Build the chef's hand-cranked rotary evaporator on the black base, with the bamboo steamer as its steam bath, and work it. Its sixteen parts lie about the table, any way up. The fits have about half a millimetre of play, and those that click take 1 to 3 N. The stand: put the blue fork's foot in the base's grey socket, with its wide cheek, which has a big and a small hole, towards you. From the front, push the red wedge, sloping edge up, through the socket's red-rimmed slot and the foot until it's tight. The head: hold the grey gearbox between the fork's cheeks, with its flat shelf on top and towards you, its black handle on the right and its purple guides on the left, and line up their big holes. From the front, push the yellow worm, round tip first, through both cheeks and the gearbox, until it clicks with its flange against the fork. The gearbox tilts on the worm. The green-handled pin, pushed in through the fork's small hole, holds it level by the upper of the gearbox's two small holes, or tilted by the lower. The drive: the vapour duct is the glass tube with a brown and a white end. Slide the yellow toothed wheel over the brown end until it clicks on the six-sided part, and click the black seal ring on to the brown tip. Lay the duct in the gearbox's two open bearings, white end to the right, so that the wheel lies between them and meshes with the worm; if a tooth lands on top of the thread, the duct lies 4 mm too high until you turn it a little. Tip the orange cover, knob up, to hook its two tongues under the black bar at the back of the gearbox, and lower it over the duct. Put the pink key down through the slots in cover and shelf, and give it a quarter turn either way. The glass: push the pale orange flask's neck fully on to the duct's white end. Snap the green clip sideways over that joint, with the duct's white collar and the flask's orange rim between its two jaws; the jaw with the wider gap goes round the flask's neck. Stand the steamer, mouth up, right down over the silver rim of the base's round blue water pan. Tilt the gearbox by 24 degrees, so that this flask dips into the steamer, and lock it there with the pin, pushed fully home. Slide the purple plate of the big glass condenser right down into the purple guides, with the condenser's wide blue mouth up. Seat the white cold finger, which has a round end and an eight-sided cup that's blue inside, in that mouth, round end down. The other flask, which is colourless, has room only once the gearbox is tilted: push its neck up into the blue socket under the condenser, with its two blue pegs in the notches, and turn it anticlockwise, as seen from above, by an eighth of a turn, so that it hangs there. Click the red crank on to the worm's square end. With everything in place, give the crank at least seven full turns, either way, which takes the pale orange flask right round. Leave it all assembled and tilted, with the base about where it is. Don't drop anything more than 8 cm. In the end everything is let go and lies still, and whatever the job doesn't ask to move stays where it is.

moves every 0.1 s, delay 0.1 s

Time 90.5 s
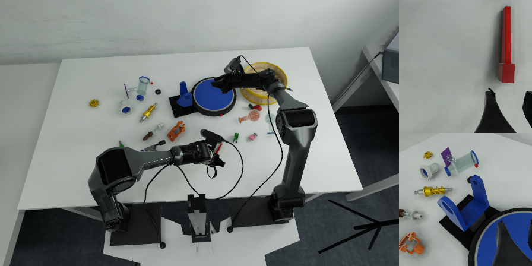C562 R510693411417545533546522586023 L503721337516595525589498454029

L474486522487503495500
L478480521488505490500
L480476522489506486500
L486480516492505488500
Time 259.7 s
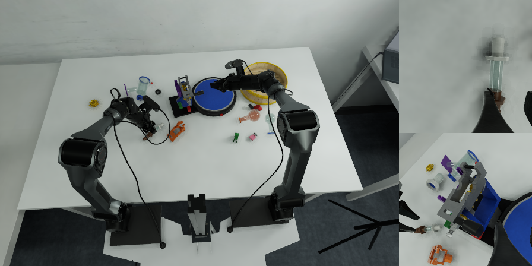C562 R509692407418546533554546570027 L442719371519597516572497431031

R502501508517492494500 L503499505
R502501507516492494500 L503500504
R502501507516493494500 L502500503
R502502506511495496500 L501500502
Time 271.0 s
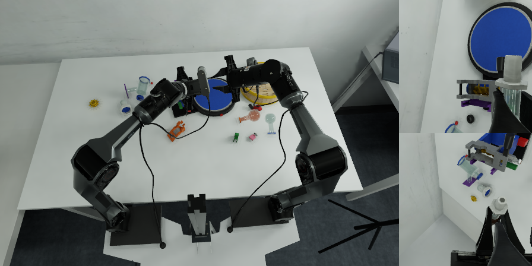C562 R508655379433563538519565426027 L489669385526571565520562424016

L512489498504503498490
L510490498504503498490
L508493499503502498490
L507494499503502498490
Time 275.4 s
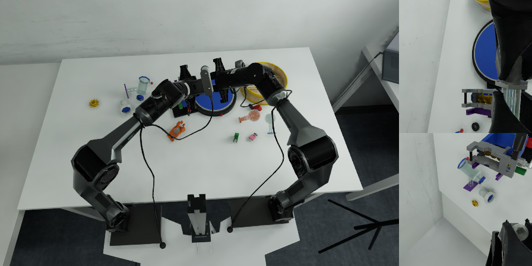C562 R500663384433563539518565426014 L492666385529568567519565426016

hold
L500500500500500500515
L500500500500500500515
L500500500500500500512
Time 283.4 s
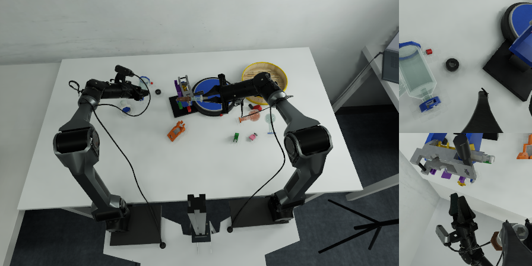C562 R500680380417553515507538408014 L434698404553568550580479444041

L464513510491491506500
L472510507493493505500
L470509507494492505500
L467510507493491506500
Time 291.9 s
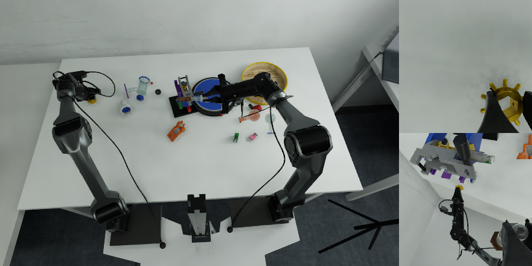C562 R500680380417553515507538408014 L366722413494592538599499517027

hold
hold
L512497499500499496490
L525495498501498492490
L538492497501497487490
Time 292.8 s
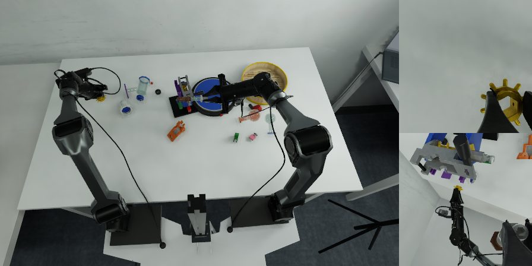C562 R500680380417553515507538408014 L382716412508591540596482521027

L546491491499496483490
L546490490499496482490
L546490488498496482490
L545490488498495482490
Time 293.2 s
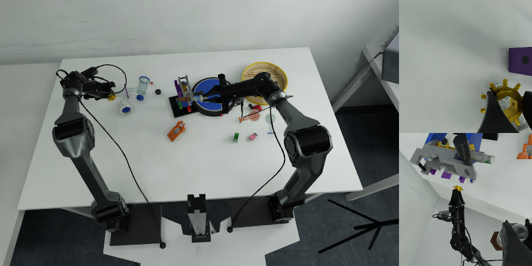C562 R500680380417553515507538408014 L394712410520589541591468525027

L545489487498495483490
L545488487497496482490
L543488487497496483490
L542487486497496483490
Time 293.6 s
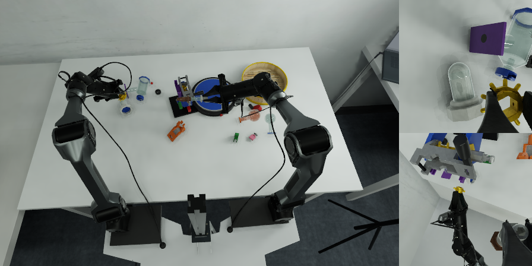C562 R500680380417553515507538408014 L410707407535584542582451530027

L542486484496495482490
L541487484496496483490
L541486483496496483490
L541485482495496482490
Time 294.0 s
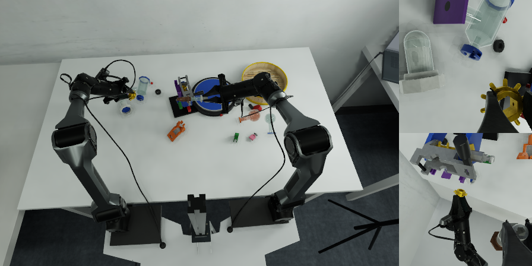C562 R500680380417553515507538408014 L420702404545579543572440535027

L538486482495496483490
L537485481495496483490
L537484480494496482490
L534486481495496483490
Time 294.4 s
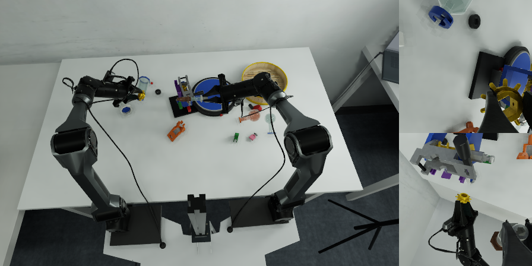C562 R500680380417553515507538408014 L434695398557570543557429541027

L534485480494496483490
L535483479493496482490
L531485481494497484490
L531484479493497483490
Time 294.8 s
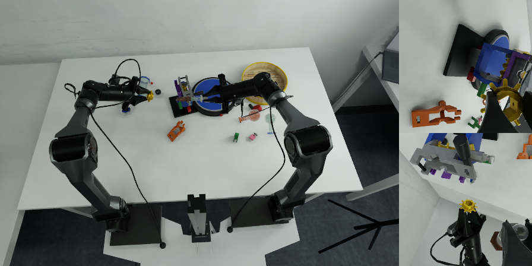C562 R500680380417553515507538408014 L443690393565563543544423546027

L531483477493496482490
L526486481493497485490
L526485480493497484490
L526485479492497484490
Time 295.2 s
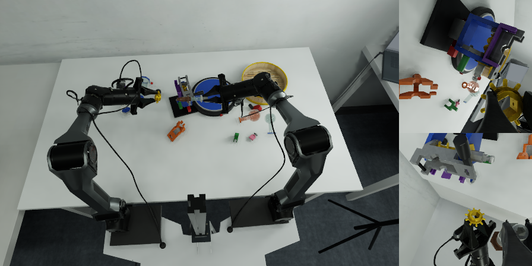C562 R500680380417553515507538408014 L453684387573553543528420553027

L520489483494497487490
L519489484494498487490
L517490485494498488490
L516491486494498489490
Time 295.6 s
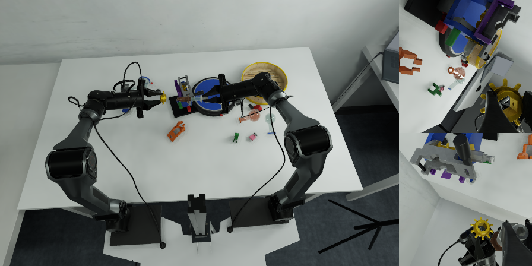C562 R500680380417553515507538408014 L459680382578545543515420558027

L515493488495499490490
L513494490496499491490
L512496491496499492490
L510497492496499494490
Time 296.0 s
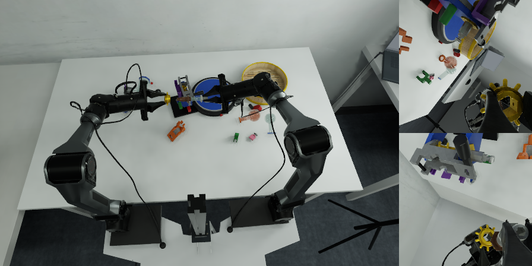C562 R500680380417553515507538408014 L463677378581540543507421560027

L510499495497499495490
L510501497497499496490
L510502499498499497490
L508502500498499497490
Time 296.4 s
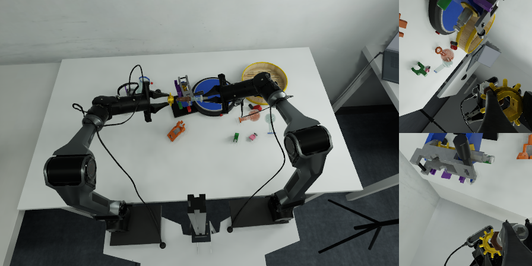C562 R500680380417553515507538408014 L466676377583538542505421562027

L505502500
L502503500
L501504500
L500504501
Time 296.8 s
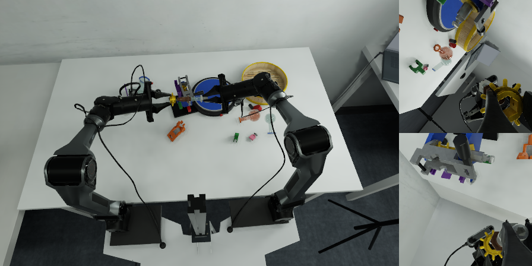C562 R500680380417553515507538408014 L467676377583537542504422562027

L500503501
L500503501
L500503501
L500502500
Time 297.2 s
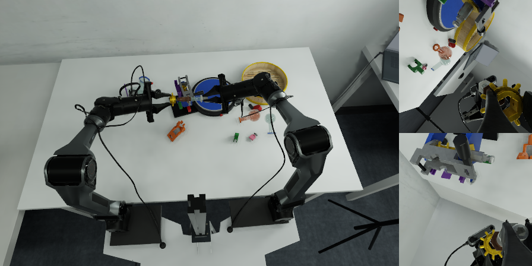C562 R500680380417553515507538408014 L467676377583536542502422563027

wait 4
L503501500
L505501500
L507501500
L507501501
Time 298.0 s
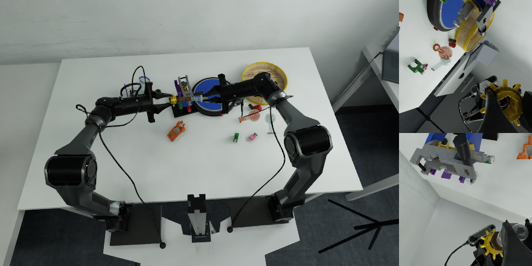C562 R500680380417553515507538408014 L469676377583537542503422562027

L507501501
L507501501
L507501501
L507501502
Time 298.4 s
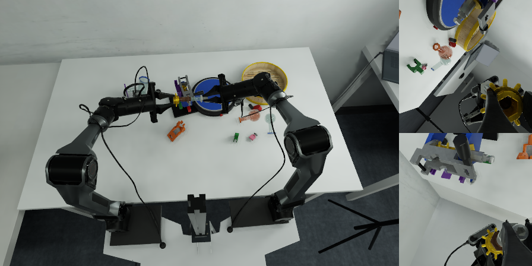C562 R500680380417553515507538408014 L471677377583537542503422563027

L507501502
L508501501
L509500501
L509500501
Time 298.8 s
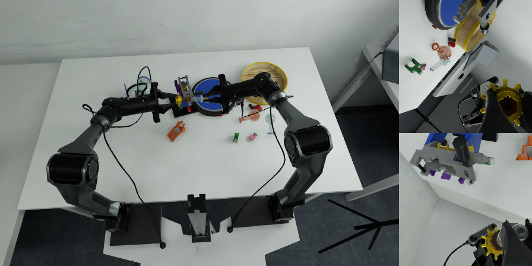C562 R500680380417553515507538408014 L473677378583536542502422563027

L506500501
L503499501
R499498500 L502499500
hold
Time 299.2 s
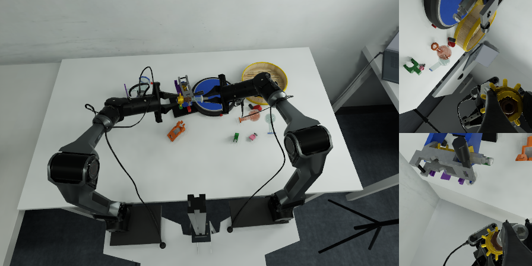C562 R500680380417553515507538408014 L475678378583536543502422563027

L502499500
L502499500
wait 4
L502500500
L504501500500499501490
L506501500
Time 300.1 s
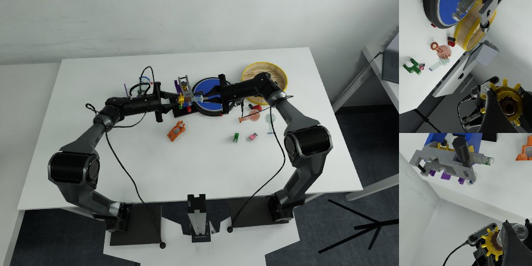C562 R500680380417553515507538408014 L475677378583537542502422563027

L507501500
L506501501
L507501501
L509501497499501498490
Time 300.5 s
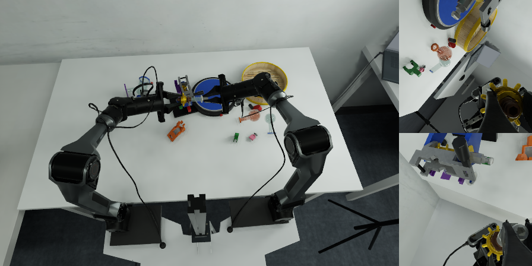C562 R500680380417553515507538408014 L477678378582537543503422562027

L510501495498502498490
L509501494498503498490
L507500493498503498490
L507500493498503498490
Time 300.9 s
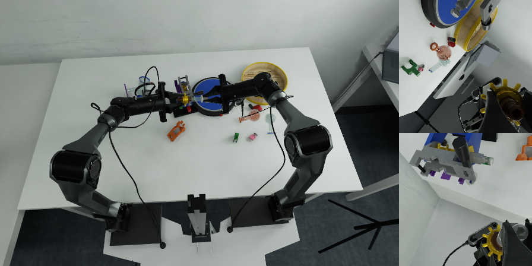C562 R500680380417553515507538408014 L479678379583537543503422562027

L504500495498502499490
L502500497499501499490
L500500499499500499490
L498500500499499499490
L497500501
L497500501
L497500501
L498500501
L498500501
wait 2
L499500499499500500514
L499501499500500500514
L499501499500499500511
L499501500
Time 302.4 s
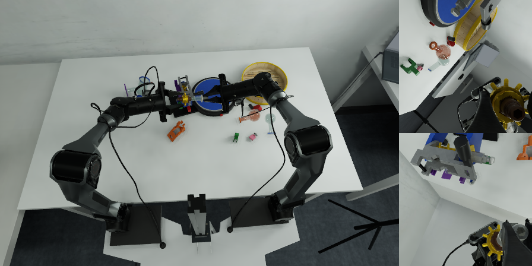C562 R500680380417553516507538408014 L479678378583537543502422563039

hold
hold
hold
L496497498
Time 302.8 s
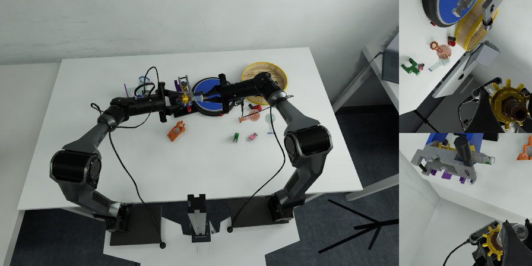C562 R500680380417553516507538408014 L479678378583537542502422563040

L493495497501500501500
L489493495
L488493493
L490494492
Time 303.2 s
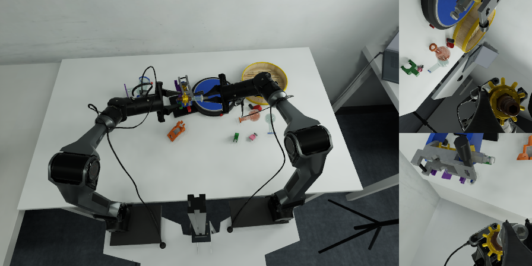C562 R500680380417553516507538408014 L475677378582537544502422562040

L492496492
L493496492
L493496493
L493496493
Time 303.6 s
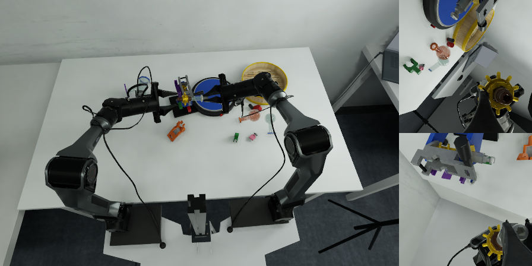C562 R500680380417553516507538408014 L473675376582537544502422562040

L495497494
L497498494
L499499495
L500499496
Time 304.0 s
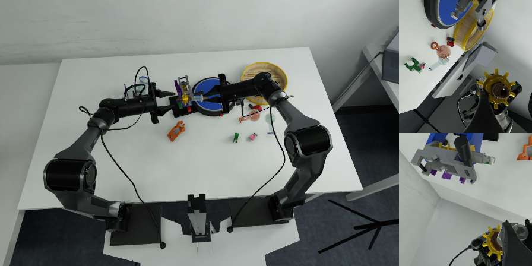C562 R500680380417553516507538408014 L471675375582537544502422562040

L500500497
L500500497
L500499498
L500499498
hold
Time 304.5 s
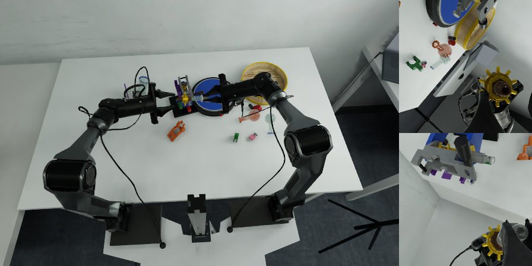C562 R500680380417553516507538408014 L471675375582537543503422563040

hold
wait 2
L496505493501501504500
L491509487502502508500
L485516478503504514500
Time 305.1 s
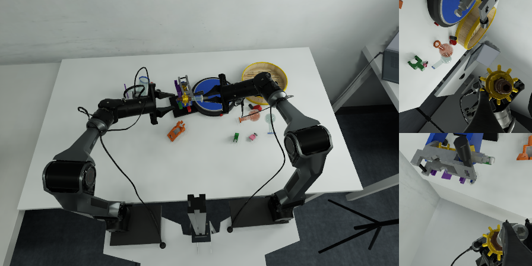C562 R500680380417553516507538408014 L470675373582539542506422562040

L480521473503505519500
L484517478503504515500
L481519478503504516500
L478520477503504517500
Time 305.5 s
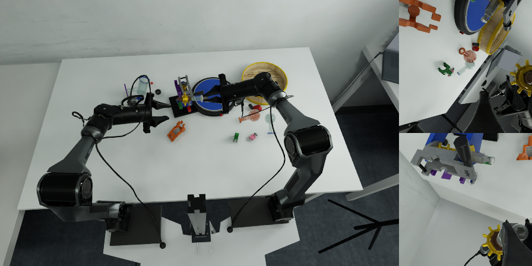C562 R500680380417553516507538408014 L465681364576552539522423559040

L481517480503503515500
L478519480503503516500
L475521479503503518500
L478517484502502515500
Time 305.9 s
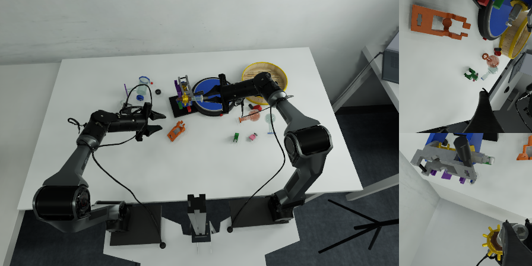C562 R500680380417553516507538408014 L460685357569563537537426556040

L479517496503503517500
L478517507503505518500
L480515523504506520500
L482513538505506519500
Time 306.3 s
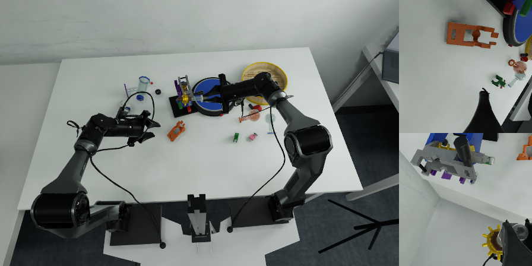C562 R500680380417553516507538408014 L452692354556576533556435552040

L487510539505505516500
L490510541505505515500
L492511543506506515500
L493511544506506515500
